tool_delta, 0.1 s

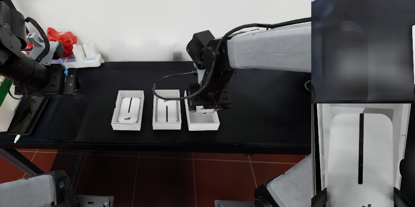R 123 459 368, -1 98 22, 100 0 4, 63. L -274 362 370, 1 88 48, 100 1 -4, 97. Camera 519, -3 76 65, 100 4 0

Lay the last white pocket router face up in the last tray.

R490500511501497501494 L500500500500500500501
